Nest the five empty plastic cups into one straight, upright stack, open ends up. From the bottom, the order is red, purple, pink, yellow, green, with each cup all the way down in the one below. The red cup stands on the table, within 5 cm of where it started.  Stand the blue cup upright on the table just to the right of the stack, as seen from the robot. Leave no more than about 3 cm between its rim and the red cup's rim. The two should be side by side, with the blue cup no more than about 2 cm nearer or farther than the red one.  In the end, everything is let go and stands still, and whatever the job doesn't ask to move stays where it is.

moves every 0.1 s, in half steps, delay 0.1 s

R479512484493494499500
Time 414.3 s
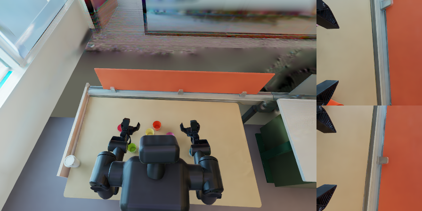C560 R560824399492557582599498511103e567760264 L443829400511560579599501485103e431761268

R456522468487488496500
R444528461483484495500
R441528458483484495500e540492504
R444526461483484495500e546492509
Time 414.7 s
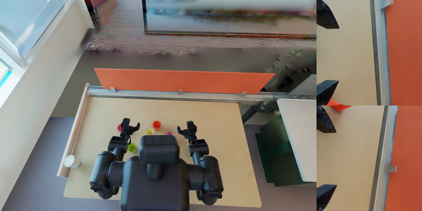C560 R552829393487564575598497519103e568760264 L443829400511560579599501485103e431761268

R445526459484482494500
R441524464486484495500
R443526462483484495500
R444524463483484495500e514498523
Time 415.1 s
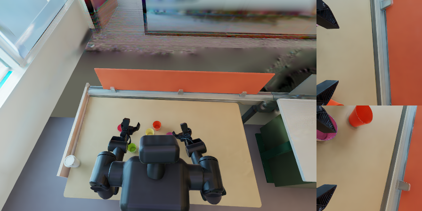C560 R541835384482574565595497530103e573759265 L443829400511560579599501485103e431761268

R444522466486484495500e516498527
R468512482493490496500
R469512483491492498500
R469516478490492496500
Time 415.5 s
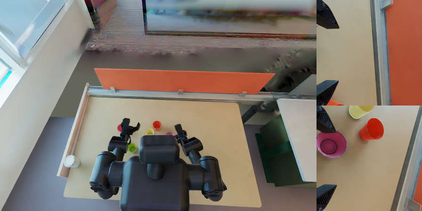C560 R532839378479580556592498538103e575759269 L443829400511560579599501485103e431761268

R463516478490490496500
R477508487494494500500e509498516
R481506491496496499500e512498516
R490508491496494496500
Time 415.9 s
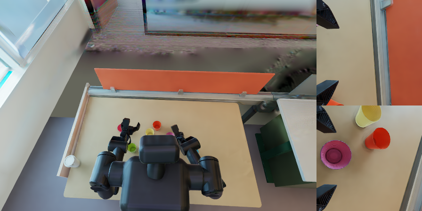C560 R527842374477583550591499543103e574759272 L443829400511560579599501485103e431761268

R482508490496494499500
R488508492496496499500
R488508489496496499500
R485504492496496499500
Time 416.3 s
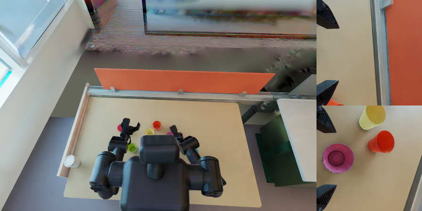C560 R525843372477585547589499545103e575759274 L443829400511560579599501485103e431761268

R485506492
R485504492497498500500
R491504495e509498514
R496500499e511496512
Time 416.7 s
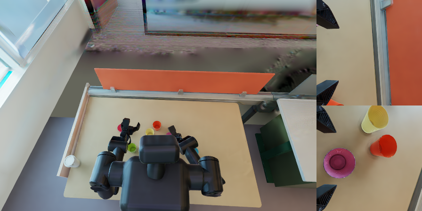C560 R522844370476586545588500547103e574759275 L443829400511560579599501485103e431761268

R504500504
hold
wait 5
R509506514
R520512526
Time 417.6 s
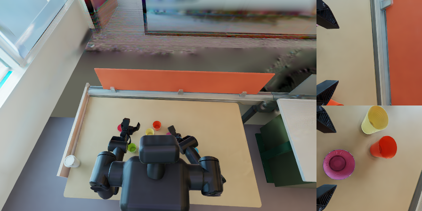C560 R522845371476586544588500547103e575759276 L443829400511560579599501485103e431761268

R513526530500500500490
R497538527500500500490
R487534518499498499488
R486524512499498501492
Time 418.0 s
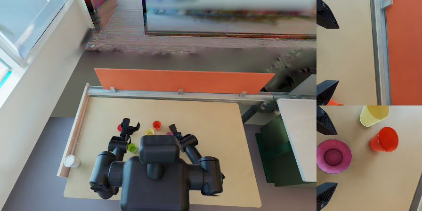C560 R524850376477587544588499547095e575759281 L443829400511560579599501485103e431761268

R492512509500500503470
R496506502500500500473
R494498500500500500479e509496511
R494496500500500500489e513496512
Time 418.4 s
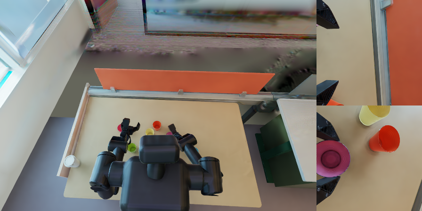C560 R523853377476586544588500547076e573759283 L443829400511560579599501485103e431761268

R501488501500500500489
R499480501500500500489
R497458500
R499442499
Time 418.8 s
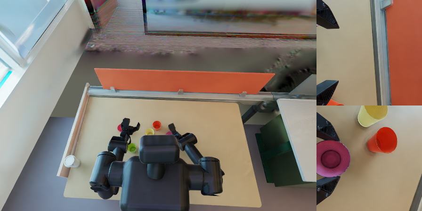C560 R522849377477587544588500548076e576758284 L443829400511560579599501485103e431761268

R499424501
R500418500
R499448501
R499482501
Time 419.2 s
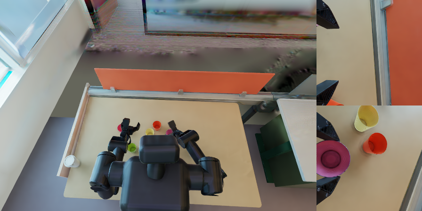C560 R522836377476587544588500548076e578758283 L443829400511560579599501485103e431761268

R501502496
R501502496
R501502496
hold
hold
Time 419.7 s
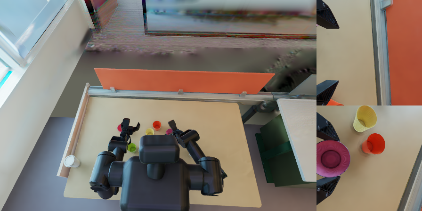C560 R522835377476586544588500547076e577758283 L443829400511560579599501485103e431761268

hold
R485480514500506500490
R472462526500514500490
R449454545502516504490
R445462553502516504490
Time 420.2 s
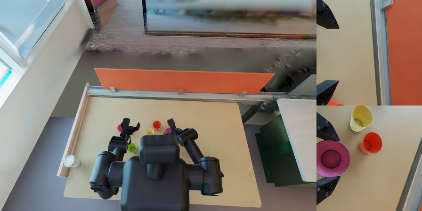C560 R520831380480587545591499542076e572759285 L443829400511560579599501485103e431761268

R445472553501518501490
R445476553501518501490e442496547
R440480551500516503490e450490552
R448482558503516500490
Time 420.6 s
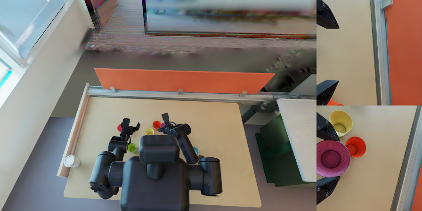C560 R509827389485587547595500530076e559759292 L443829400511560579599501485103e431761268

R439484556501516501490
R439490553501516501490
R453504555501514499490
R455518551501510499490
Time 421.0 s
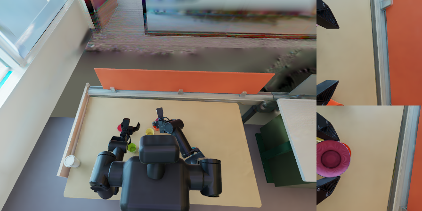C560 R499825399490587549598501518076e552756303 L443829400511560579599501485103e431761268

R475542531
R491554516
R499542501
R500532503
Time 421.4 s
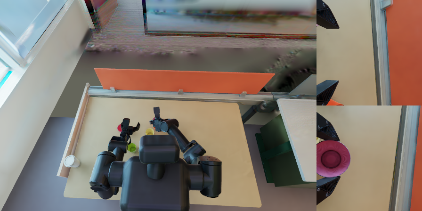C560 R494834404493587550599500514076e551751312 L443829400511560579599501485103e431761268

R496532504e498488520
R499536501
R504528504
R502514504
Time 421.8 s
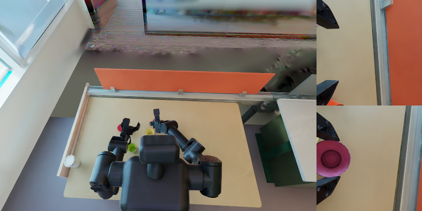C560 R494841404493587550599500514076e550749315 L443829400511560579599501485103e431761268

R495510503
R495510503
R497514503
R497512503
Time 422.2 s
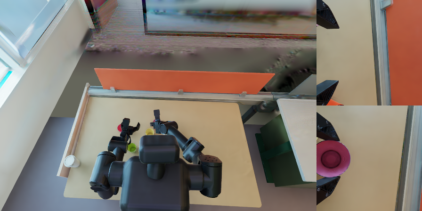C560 R495844404493587549599500514076e550748316 L443829400511560579599501485103e431761268

R499510504
R496510504
R496506504501500499504
R497500506
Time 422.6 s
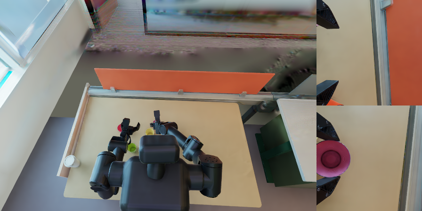C560 R494847404493587549599500514076e549747318 L443829400511560579599501485103e431761268

R497496506501498499527
R497498503500498500527
R497498503500500500522
R499500501500500500510
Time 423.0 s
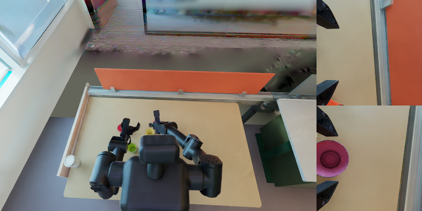C560 R494847404493587549599500514097e549746319 L443829400511560579599501485103e431761268

R497498503
hold
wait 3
R514476491 L478512494492498500500
R527452482 L457522488483494501500
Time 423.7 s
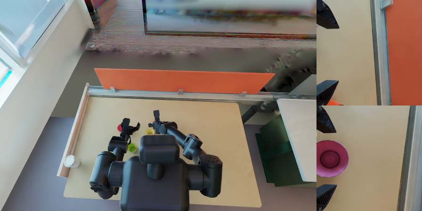C560 R494846404493587549599500515103e551746319 L443830399511561578599501485103e430761268

R548456473 L441520490479492503500
R555468466 L442518493480494501500e452492527
R560480460 L442518493480494501500e446490530
R561484458 L431524490479494505500
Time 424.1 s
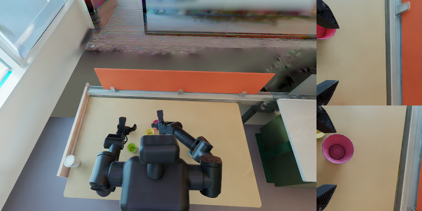C560 R504837398493586550599500515103e567749314 L431836395507574567600499490103e425760273

R564488458 L439524491480494504500
R564488458e576494466 L439522491479492503500
R564490458e573490466 L441522490479492503500
R564490458 L440520495480492501500
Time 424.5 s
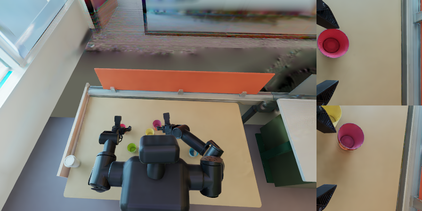C560 R514834392492586550599500515103e580749308 L421842392503583556600500495103e420759278

R564490455500498500500 L463512499489496501500e476490530
R564488458 L485500505e482492514
R542496474 L496498502
R534496477
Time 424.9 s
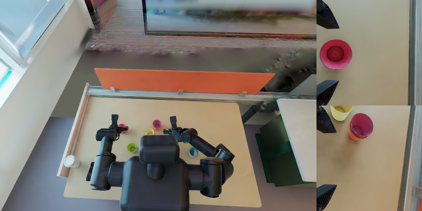C560 R526832384492586550599500515103e592746301 L415844391502586551600500497103e417758283

R535492475
R542494474
R526498483
R519498485
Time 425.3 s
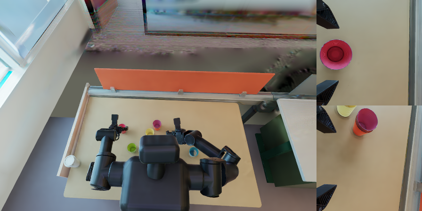C560 R532830380492586550599500516103e598744298 L415844391502586551600500497103e417758283

R520496486
R522498485
R519498488
R515498489
